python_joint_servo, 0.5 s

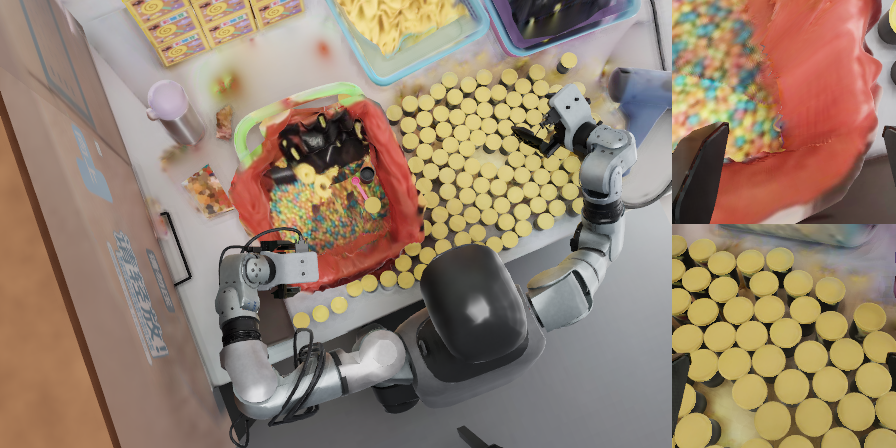R joints -30 -44 -30 -20 -10 77 80, 303 -270 170, 70 34 -62, 38 -92 -8, 82. L joints -100 107 -107 -8 -33 -19 -68, 193 217 117, -7 -45 -89, -96 28 -6, 65. Camera 84 178 1325, 13 -5 -99, -34 -94 0
right.servo_j([-0.515, -0.773, -0.523, -0.356, -0.170, 1.350, 1.392])
right.gripper.move(0.082)
left.servo_j([-1.746, 1.860, -1.873, -0.138, -0.568, -0.337, -1.196])
left.gripper.move(0.065)

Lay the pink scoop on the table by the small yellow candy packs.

left.servo_j([-1.811, 1.308, -1.787, -0.041, -0.919, 0.219, -0.884])
left.gripper.move(0.066)
